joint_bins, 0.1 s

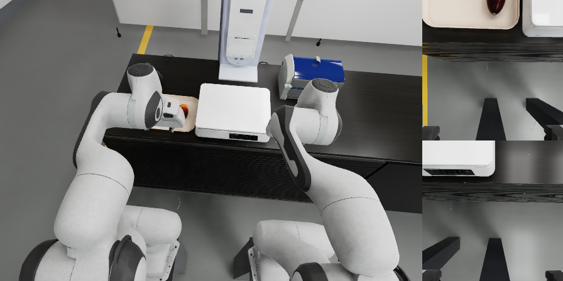R joints 1 -43 -1 -146 1 104 44, 331 -243 310, 1 2 -100, 2 -100 -2, 78. L joints -1 -43 1 -145 0 104 44, 331 245 313, 2 -2 -100, 1 -100 2, 78. Camera -169 25 1041, 54 3 -84, 9 -100 3

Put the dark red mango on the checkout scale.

128 128 128 128 128 128 128 255 127 145 132 135 125 137 132 255
